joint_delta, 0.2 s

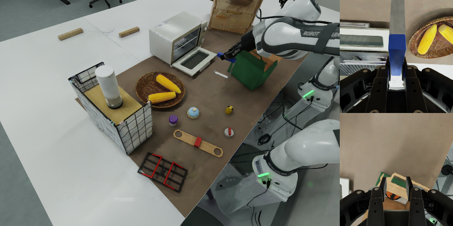R joints -14 -19 25 -108 8 91 89, 432 -224 343, 0 0 -100, -98 -22 0, 34. L joints -22 -33 3 -147 26 145 139, 487 270 254, 59 7 -81, -12 99 0, 17. Camera 241 956 716, 35 -45 -82, -73 -68 6

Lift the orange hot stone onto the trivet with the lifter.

R500500500500500500500499 L552516499455556585453483
